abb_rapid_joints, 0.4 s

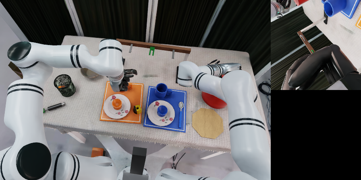R joints 78 -97 21 -51 41 86 -105, 474 -365 127, -16 -19 -97, 78 -63 -1, 23, tips -21 101 112, -40 121 135, -37 79 86, -44 88 62, -63 86 55. L joints -73 -80 -65 -101 -74 94 -1, 405 65 215, 69 -64 -34, 10 55 -83, 26, tips 4 94 113, 25 117 141, 24 83 82, 40 84 70, 57 81 61. Camera 5 1 834, 47 7 -88, 15 -99 0
T_ROB_R: MoveAbsJ [78.3,-96.6,20.6,-51.2,41.0,85.8,-104.7], vmax, fine, tool0;
T_ROB_R: g_MoveTo 23.0;
T_ROB_R: Set_thumb [-20.8,101.2,112.5];
T_ROB_R: Set_index [-40.3,120.8,134.8];
T_ROB_R: Set_middle [-36.9,78.9,86.1];
T_ROB_R: Set_ring [-44.1,87.6,62.0];
T_ROB_R: Set_little [-63.3,85.8,54.7];
T_ROB_L: MoveAbsJ [-73.3,-80.1,-64.6,-101.0,-74.4,94.3,-1.0], vmax, fine, tool0;
T_ROB_L: g_MoveTo 25.6;
T_ROB_L: Set_thumb [4.5,94.2,112.6];
T_ROB_L: Set_index [24.8,117.3,140.8];
T_ROB_L: Set_middle [24.2,83.2,81.7];
T_ROB_L: Set_ring [39.9,83.9,69.9];
T_ROB_L: Set_little [57.1,81.4,60.8];

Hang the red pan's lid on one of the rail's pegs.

T_ROB_R: MoveAbsJ [79.0,-92.2,21.6,-56.0,42.1,88.3,-105.4], vmax, fine, tool0;
T_ROB_R: g_MoveTo 0.0;
T_ROB_R: Set_index [-40.3,120.3,134.6];
T_ROB_L: g_MoveTo 30.5;
T_ROB_L: Set_thumb [4.4,94.4,112.1];
T_ROB_L: Set_index [24.8,116.7,140.6];
T_ROB_L: Set_middle [24.1,83.2,81.6];
